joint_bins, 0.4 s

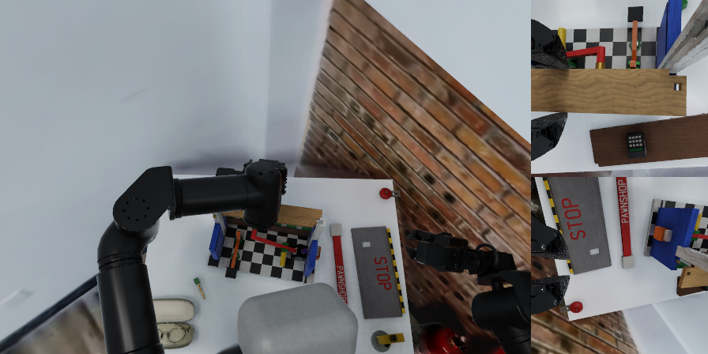R joints 48 -60 -47 -140 -1 27 65, 351 -353 228, 40 30 -86, 91 -14 38, 20. L joints -99 18 -104 -95 -140 -66 51, 451 23 172, -2 -4 -100, 99 -14 -2, 55. Camera 75 47 1248, 41 -1 -91, 1 -100 2

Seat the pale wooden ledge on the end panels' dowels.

128 128 128 128 128 128 128 56 129 125 126 125 127 126 126 41
